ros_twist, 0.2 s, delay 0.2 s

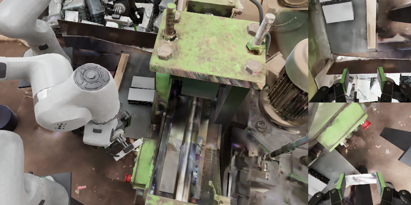R 261 -177 210, -1 0 -100, -86 -51 1, 62. L 352 284 224, 1 0 -100, -95 32 -1, 59. Camera 347 -490 974, 7 48 -87, 99 -14 0

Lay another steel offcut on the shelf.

right_twist: {linear: {x: 0.022, y: 0.067, z: -0.073}, angular: {x: 0.00, y: 0.00, z: -0.14}}
right_gripper: {position: 0.021}
left_twist: {linear: {x: 0.000, y: 0.000, z: 0.000}, angular: {x: 0.00, y: 0.00, z: 0.00}}
left_gripper: {position: 0.060}
